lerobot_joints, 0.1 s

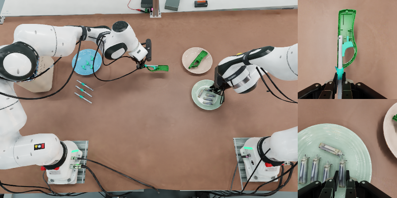R joints -2 14 31 -152 74 171 -126, 366 -330 30, 6 35 -93, 99 -17 0, 18. L joints 10 47 -50 -107 38 141 32, 510 90 86, 0 -24 -97, -100 2 0, 12. Camera -40 44 1050, 33 1 -95, -2 -100 -2
{"right_j1.pos": -2.0, "right_j2.pos": 14.5, "right_j3.pos": 30.6, "right_j4.pos": -152.2, "right_j5.pos": 73.6, "right_j6.pos": 170.8, "right_j7.pos": -126.2, "right_grip.pos": 21, "left_j1.pos": 9.6, "left_j2.pos": 47.3, "left_j3.pos": -50.4, "left_j4.pos": -106.6, "left_j5.pos": 37.8, "left_j6.pos": 141.4, "left_j7.pos": 31.9, "left_grip.pos": 13}

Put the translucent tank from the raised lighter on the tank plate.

{"right_j1.pos": -3.1, "right_j2.pos": 14.5, "right_j3.pos": 31.3, "right_j4.pos": -151.7, "right_j5.pos": 75.2, "right_j6.pos": 170.5, "right_j7.pos": -127.2, "right_grip.pos": 32, "left_j1.pos": 9.6, "left_j2.pos": 47.3, "left_j3.pos": -50.4, "left_j4.pos": -106.6, "left_j5.pos": 37.8, "left_j6.pos": 141.4, "left_j7.pos": 31.9, "left_grip.pos": 0}
